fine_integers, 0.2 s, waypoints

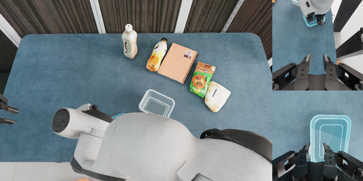R 366 126 46, 9 -24 -97, 39 -89 26, 27. L 368 409 280, -1 -49 -87, -100 1 0, 27. Camera 198 -20 873, 41 3 -91, 3 -100 -2
36617,12584,4625,28208,5859,637,2750,36817,40861,28023,19220,-19417,5017,2713

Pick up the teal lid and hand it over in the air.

36607,12984,2825,28464,5676,593,2707,36817,40861,28023,19279,-19433,4979,2738
